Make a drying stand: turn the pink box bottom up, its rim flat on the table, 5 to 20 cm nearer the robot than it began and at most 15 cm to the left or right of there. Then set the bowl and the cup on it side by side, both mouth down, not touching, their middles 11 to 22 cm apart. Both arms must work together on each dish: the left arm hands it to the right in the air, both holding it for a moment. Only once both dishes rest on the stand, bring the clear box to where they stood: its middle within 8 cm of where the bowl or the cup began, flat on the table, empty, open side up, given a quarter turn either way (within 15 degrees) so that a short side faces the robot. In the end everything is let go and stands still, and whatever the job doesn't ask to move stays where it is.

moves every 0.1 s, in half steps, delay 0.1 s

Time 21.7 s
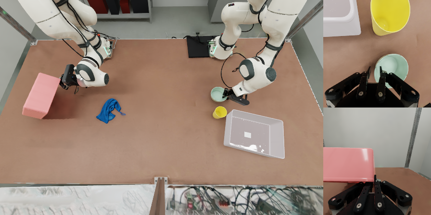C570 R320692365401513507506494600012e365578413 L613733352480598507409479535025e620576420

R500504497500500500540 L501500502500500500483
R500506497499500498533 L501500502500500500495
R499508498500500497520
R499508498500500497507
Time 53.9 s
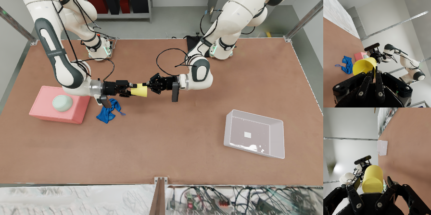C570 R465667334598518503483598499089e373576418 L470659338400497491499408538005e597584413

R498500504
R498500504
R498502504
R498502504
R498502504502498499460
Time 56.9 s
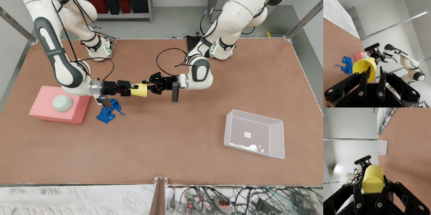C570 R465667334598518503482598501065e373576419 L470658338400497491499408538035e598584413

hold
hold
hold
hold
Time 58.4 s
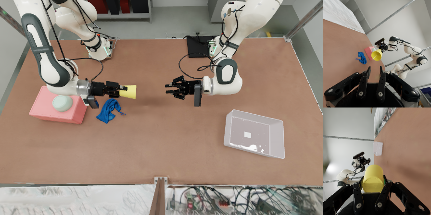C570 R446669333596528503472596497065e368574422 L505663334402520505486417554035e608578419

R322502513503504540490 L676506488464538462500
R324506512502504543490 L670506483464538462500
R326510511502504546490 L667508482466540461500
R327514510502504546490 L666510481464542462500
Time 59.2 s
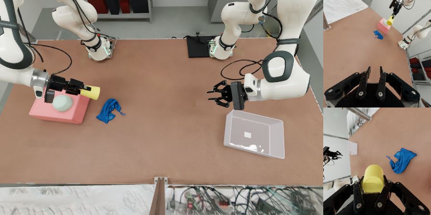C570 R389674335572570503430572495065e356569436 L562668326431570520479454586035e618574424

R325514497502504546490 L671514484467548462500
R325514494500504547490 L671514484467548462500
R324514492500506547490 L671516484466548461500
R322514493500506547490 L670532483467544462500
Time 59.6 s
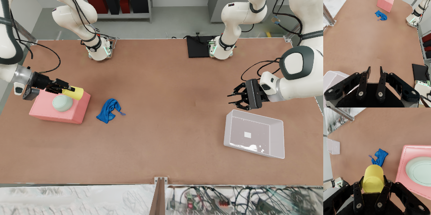C570 R361678336551586502414551494065e354568439 L590670322454587517489475596035e620574425

R322514493502506546490 L667550482469542466500
R321514495502504546490 L656578488474538469500
R321516495502504546490 L651602494478536471500
R317520493503504548490 L645618496481534474500
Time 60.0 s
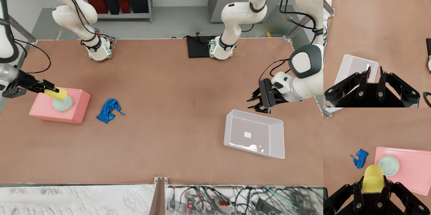C570 R333680336528596500404528494065e352568440 L617675316477597507502494600035e623573426

R316524491503506548490 L642626496484532475500
R329550489503506540490 L631622494485530476500
R340576487504506532490 L621614494487528480500
R374598489506504521490 L595596496492524483500
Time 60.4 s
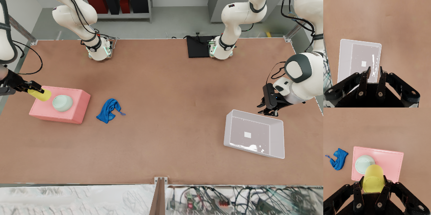C570 R307683337506600497400506495065e351569437 L639690313492600496514505599035e625574424

R401610492507502512490 L574580499495522486500
R431596492508500507490 L544556505500516493500
R455580486 L520538507503512498500
R474560485 L508528511504510499500
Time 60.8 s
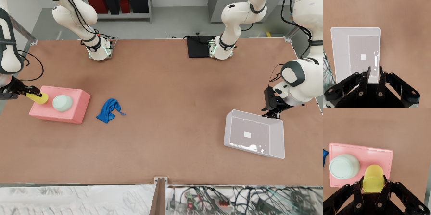C570 R293696338498600499400498496065e350572428 L650698311498600491521509597035e626576421

R484550482e485522454 L504522512506510501500
R491534484e486516468 L504524512506508501500
R495524486 L505524514506508501500
R493514488 L504522512506506501500
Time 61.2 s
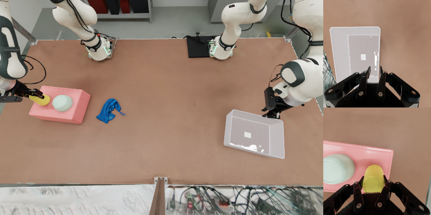C570 R291702337497600500400497495065e349574423 L650699311499600491523509597035e627576420

R496512488 L503518510506504501500
R498512487 L501512504
R498512487 L498504501
R497512490
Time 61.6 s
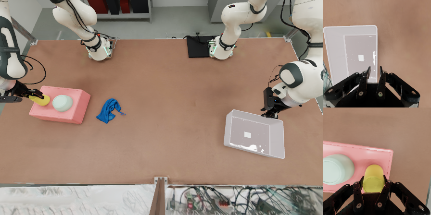C570 R291703337497600500400497496065e349574422 L651702313498600493525507597035e627577419

R497510492 L499494498
R499510496 L499494498
R500510497 L497494500
R502510499 L497494500
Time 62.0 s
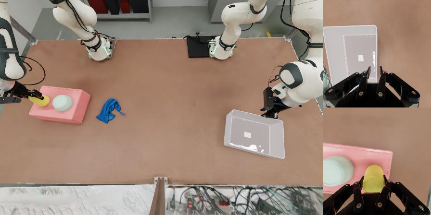C570 R290703336498600499400498496065e348574421 L651702313498600493525507597035e627577419

R502510499 L497496500
R503510500
R503510500
R503510500
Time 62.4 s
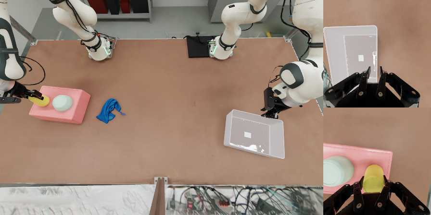C570 R290703336498600499400498496065e348574421 L651701313498600494525507597035e627577419

R503510500
R503510500502500499525
R503510500502500499525
R503510500502500499525
R501510502502500499520
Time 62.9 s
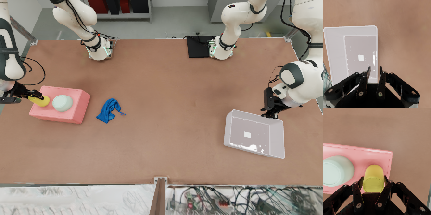C570 R290703336498600500400498496076e348575421 L651701313498600494526507596035e627577419

R500504500502500499506
hold
R500492500
R501492502
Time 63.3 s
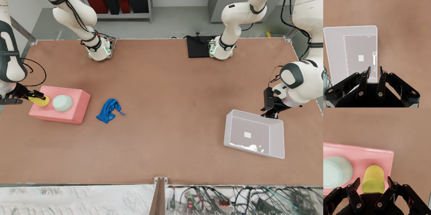C570 R290705335498600501400499496089e348575419 L651701313498600494525507596035e627577419

R502494503
R504496505
R504496505
R506496505
R505466504
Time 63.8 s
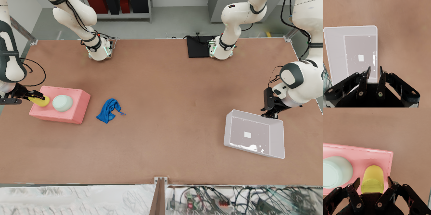C570 R290705335499600501400499496089e348575420 L651701313498600494525507596035e627577419

R505438504
R502404503 L496530501
R501382504 L493560500
R494364509 L492584499
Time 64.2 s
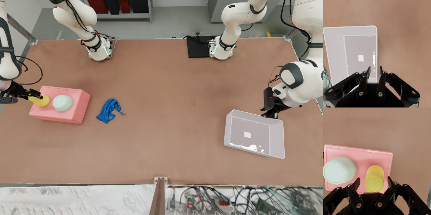C570 R291697334501600500400501495089e348574423 L651702313498600494526506596035e627578418

R492356513501504504500 L494602492
R491374514502504506500 L498596487
R490398513503504508500 L500586483
R488442511503504508500 L501556482
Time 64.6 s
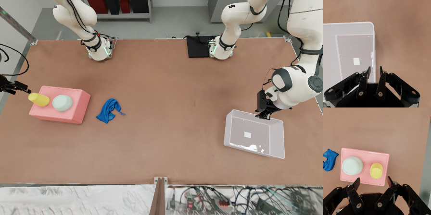C570 R292677334502600499400502494089e349570432 L649714315498600496526505596035e627580414

R489476508503504508500 L501532482
R489500508506504508500 L501514482
R489506508506506508500 L501506482494500502500
R489506508506506508500 L501506482494500502500
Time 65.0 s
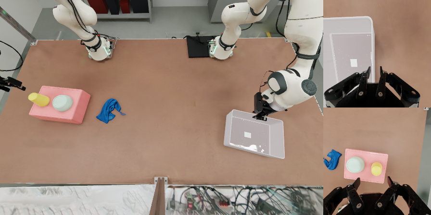C570 R292671335503600498400502494089e349569435 L649719315498600496526505597035e628582411

R488506507506504508500 L502506486
R491506504505504506500 L503508490
R495506504 L502508493
R497506500 L501508494
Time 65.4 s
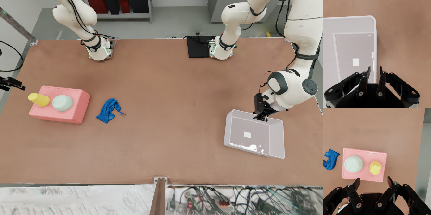C570 R291671335500600500400500496089e349570435 L649719313498600493525507597035e628583410

R497506500 L500504497
R497504500
hold
hold
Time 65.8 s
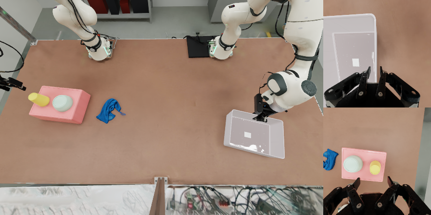C570 R291672336499600501400499497089e349570434 L650720312498600493526507596035e628583409

hold
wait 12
L500498503500500500465
L500498503500500500465
L500498503500500500467
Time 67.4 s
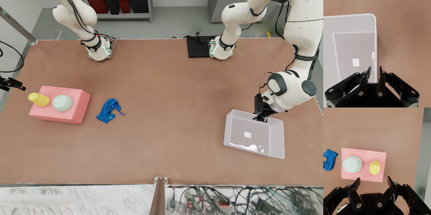C570 R290672335499600501400499497089e349570434 L650720312498600493526507596024e628583409

L500498503500500500483
L500498503500500500493
L500498503500500500493
L500498503500500500493
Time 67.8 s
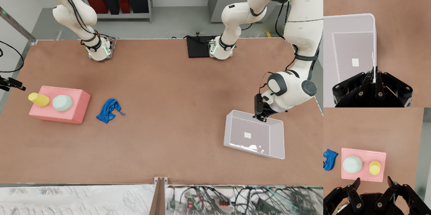C570 R290672335499600501400499497089e349570434 L650720312498600493526507596007e628583410

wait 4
L497476502500498500493
L492452503500496500493
L474430509500486500493
L456412515499476498493
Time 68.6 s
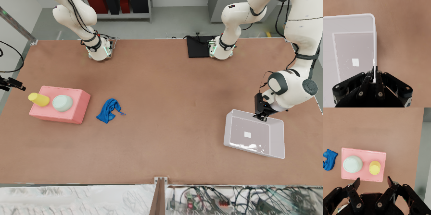C570 R290672335499600501400499497089e349570434 L649717313497600494525507597007e627582411

L428428527500460497493
L406452535502450496493
L398476541502444493493
L400492543502442493493
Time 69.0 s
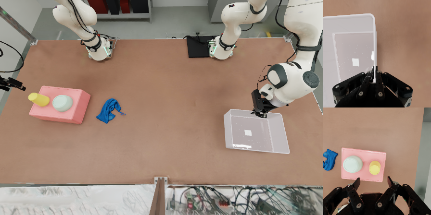C570 R290672335499600501400499497089e349570434 L638708316497600493506507600007e624577419

L405498536500442493493
L410496527498442494493
L415492514497440492493
L416490505496440491493
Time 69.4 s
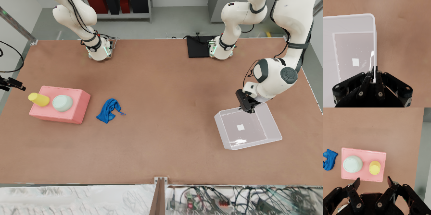C570 R290672335499600501400499497089e349570434 L620709323498600496477504597007e620574424

L416488498494440492493
L414490495494440492493
L414490495495440494493
L412490496497442492493
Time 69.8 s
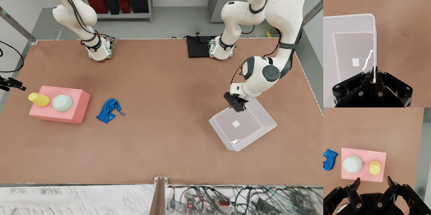C570 R290672335499600501400499497089e349570434 L605709326501600496448504585007e616574425

L417490490497442492493
L422490483498442491493
L427490472498440491493
L431492464498440491493
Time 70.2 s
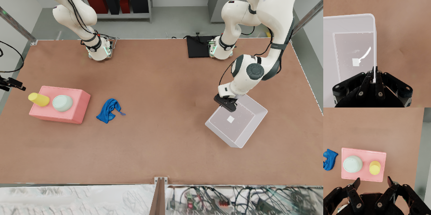C570 R290672335499600501400499497089e349570434 L591708328502600496425504566007e612574426

L430498457498440491493
L429504456500440490493
L429512456500442490493
L429516456500444490493
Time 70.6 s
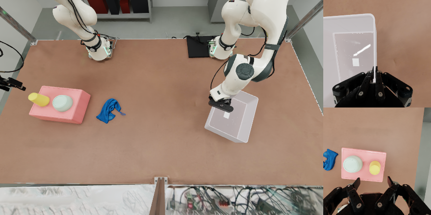C570 R290672335499600501400499497089e349570434 L580706327503600497409503540007e609575425

L442536456500452490493
L453556458501460492493
L471564462501472492493
L482564466500480493493
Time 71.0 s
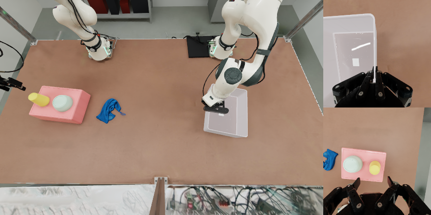C570 R290672335499600501400499497089e349570434 L572710325504600499402504519007e604578420

L488558467498486494493
L489552466496490495493
L489536468496494495493
L490522470495494496493
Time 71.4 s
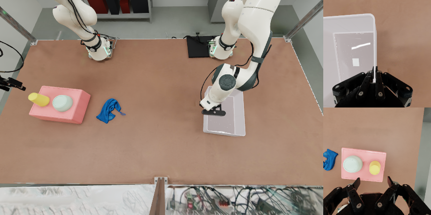C570 R290672335499600501400499497089e349570434 L571717325506600501401506514007e602581416

L490514470495496496493
L491512472496496498493
L492512473498496497493
L492512473498496497493
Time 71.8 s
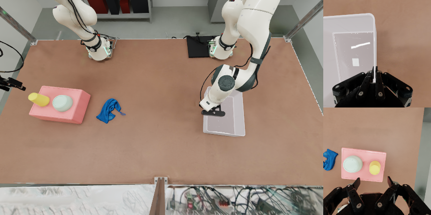C570 R290672335499600501400499497089e349570434 L571718324506600501401506513007e601582415

L494512475
L496512481
L499508488
L504504495
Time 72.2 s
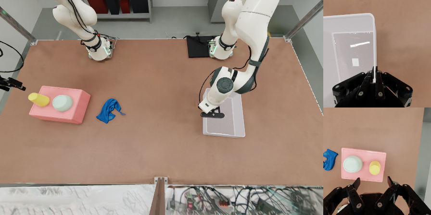C570 R290672335499600501400499497089e349570434 L569719322506600500401506511007e600584413

L506500498
L507500500
L507500502
L507500502
L507500502
L507500502499502498538
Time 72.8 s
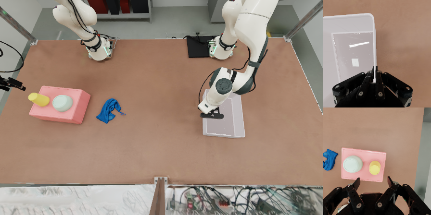C570 R290672335499600501400499497089e349570434 L569719321506600500401506511007e599584412

L507500502499500498538
L505500504499500498537
L499500506500500500525
L495500506500500500512
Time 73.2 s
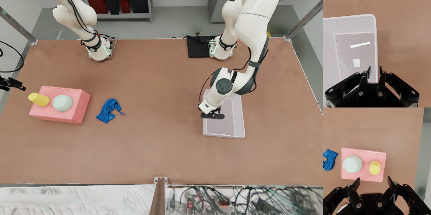C570 R290672335499600501400499497089e349570434 L570719320508600499401508512038e599584412

L495500506
L498500507
L499500506
L502500503
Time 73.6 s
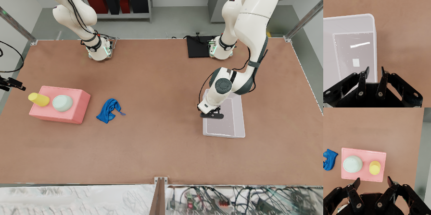C570 R290672335499600501400499497089e349570434 L570719321508600499401508512045e599584412

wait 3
L498470501
L497442502
L494404502
L494376505
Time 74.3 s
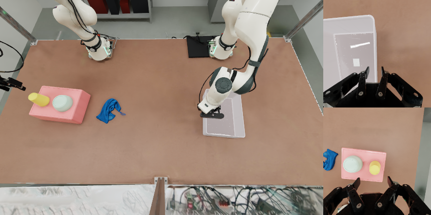C570 R290672335499600501400499497089e349570434 L570717320508600499401508512045e600583414

L490352507
L489344508
L489366508
L489392508
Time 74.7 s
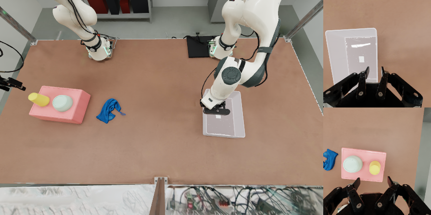C570 R290672335499600501400499497089e349570434 L569698320507600498401508512045e604578421

L492436506
L492470506
L494490505
L494498505
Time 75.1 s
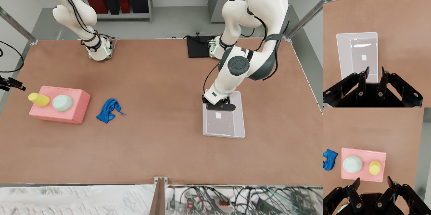C570 R290672335499600501400499497089e349570434 L568687321507600497401507511045e606575426

L492498503
L492498503
L493496500
L493496498
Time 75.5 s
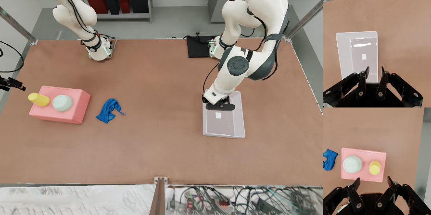C570 R290672335499600501400499497089e349570434 L568687322507600499401508512045e606575426

L496498495
L498500494
L499504496
L500504497
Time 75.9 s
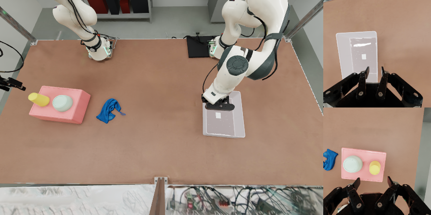C570 R290672335499600501400499497089e349570434 L567686322508600499401508512045e606575426

L500504497
hold
hold
hold
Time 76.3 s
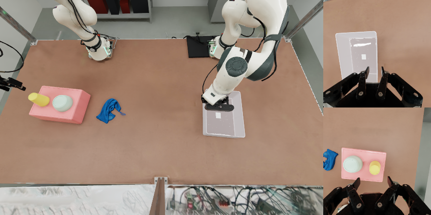C570 R290672335499600500400499497089e349570434 L567687321508600499401508512045e605576425

hold
hold
hold
hold
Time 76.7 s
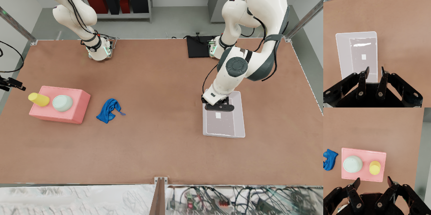C570 R290672335499600500400499497089e349570434 L568687321508600499401508512045e605576425

hold
hold
hold
hold
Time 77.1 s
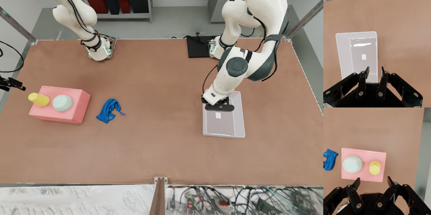C570 R290672335499600500400499497089e349570434 L568687321508600499401508512045e605576425

hold
hold
hold
hold
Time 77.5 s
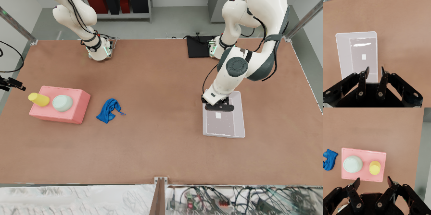C570 R290672335499600500400499497089e349570434 L567687321508600499401508512045e605576425

done
